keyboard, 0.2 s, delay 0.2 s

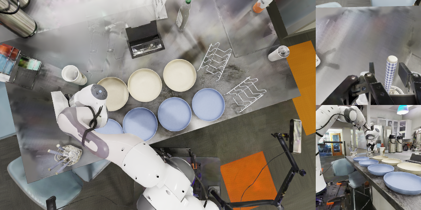R -442 838 44, -73 65 -19, -25 0 97, 44. Camera 988, 6 99 9, 100 -6 0

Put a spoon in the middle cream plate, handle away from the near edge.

> x44
